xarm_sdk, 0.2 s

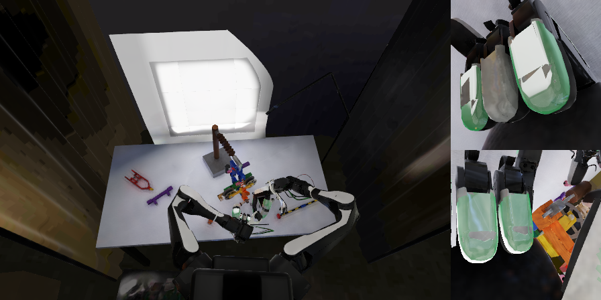R 281 -110 53, -70 69 -18, -60 -43 67, 49, tips 43 114 76, 49 39 82, 24 79 11, 36 79 -5, 51 78 -21. L 304 -2 77, 94 32 -13, -12 -7 -99, 15, tips 22 -96 66, 22 -52 69, 16 -78 7, 32 -76 -5, 50 -74 -17. Camera -192 45 1306, 56 2 -83, 3 -100 0
right.set_servo_cartesian([281.2, -109.8, 53.5, 105.4, 46.1, -123.3])
right.set_gripper_position(435)
right.move_thumb(43.1, 113.5, 76.1)
right.move_index(49.0, 39.1, 81.6)
right.move_middle(24.3, 78.9, 10.7)
right.move_ring(36.1, 79.1, -5.5)
right.move_little(50.8, 77.7, -20.7)
left.set_servo_cartesian([304.3, -1.8, 77.0, -97.7, -1.3, -71.0])
left.set_gripper_position(132)
left.move_thumb(21.7, -96.0, 65.8)
left.move_index(21.8, -52.4, 68.7)
left.move_middle(15.9, -77.6, 7.0)
left.move_ring(32.4, -76.4, -5.2)
left.move_little(49.5, -74.3, -17.5)

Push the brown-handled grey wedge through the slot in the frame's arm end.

right.set_servo_cartesian([281.2, -109.6, 53.6, 105.3, 46.2, -123.3])
right.set_gripper_position(484)
right.move_thumb(43.2, 112.9, 76.0)
right.move_index(49.0, 39.4, 81.5)
left.set_servo_cartesian([308.2, -8.7, 77.0, -97.8, -1.5, -71.0])
left.set_gripper_position(0)
left.move_thumb(21.8, -96.7, 66.0)
left.move_index(21.8, -52.2, 68.7)
